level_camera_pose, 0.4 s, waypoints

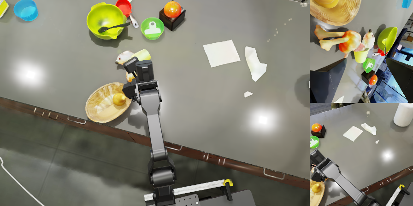R -72 850 373, -28 70 66, -45 -70 55, 80. Camera 1011, 0 96 27, 100 0 0
R482713343472570566455430555080

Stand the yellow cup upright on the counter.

R491729364460567562464426557079
